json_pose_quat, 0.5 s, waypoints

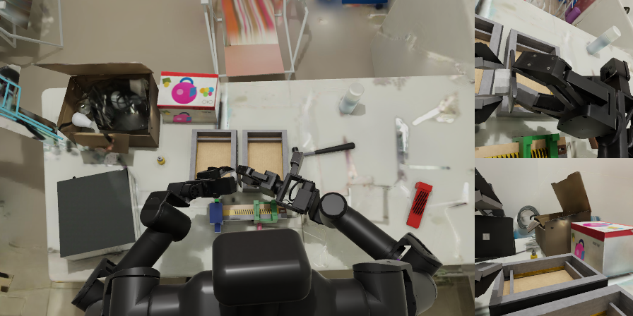R 382 15 166, 44 87 -22, -10 -19 -98, 65. L 375 52 160, 39 -61 -69, -91 -14 -39, 32. Camera 36 23 1308, 33 0 -94, -3 -100 -1
{"right": {"position": [0.382, 0.015, 0.166], "rotation": [0.609, -0.759, 0.180, -0.143], "gripper": 0.065}, "left": {"position": [0.375, 0.052, 0.160], "rotation": [0.083, 0.651, -0.649, 0.384], "gripper": 0.032}}

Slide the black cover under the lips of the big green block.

{"right": {"position": [0.366, -0.012, 0.173], "rotation": [0.608, -0.760, 0.179, -0.140], "gripper": 0.066}, "left": {"gripper": 0.000}}
